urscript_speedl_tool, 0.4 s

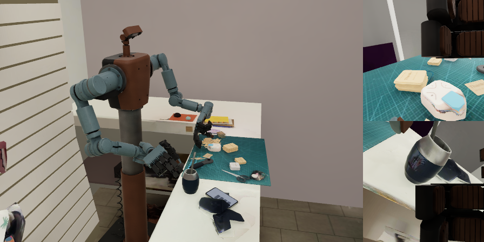R -23 738 1382, 71 70 5, 1 -8 100, 113, tips -76 -53 120, -110 -180 110, -86 -194 106, -14 -81 61, 6 -92 52. L 177 787 1863, 88 38 -29, -27 -10 -96, 146, tips -81 47 121, -118 210 87, -92 222 83, -12 82 61, 8 92 53. Camera 855, 0 34 94, 100 0 0

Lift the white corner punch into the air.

speedl(in_tool([0.000, 0.000, 0.000, 0.00, 0.00, 0.00]), a=5) # right
rq_move(52) # right
set_thumb([0.000, 0.000, 0.000]) # right
set_index([0.000, 0.000, 0.000]) # right
set_middle([0.000, 0.000, 0.000]) # right
set_ring([0.000, 0.000, 0.000]) # right
set_little([0.000, 0.000, 0.000]) # right
speedl(in_tool([-0.006, 0.031, -0.003, -0.04, 0.02, 0.01]), a=5) # left
rq_move(4) # left
set_thumb([0.000, 0.000, 0.000]) # left
set_index([0.000, 0.000, 0.000]) # left
set_middle([0.000, 0.000, 0.000]) # left
set_ring([0.000, 0.000, 0.000]) # left
set_little([0.000, 0.000, 0.000]) # left
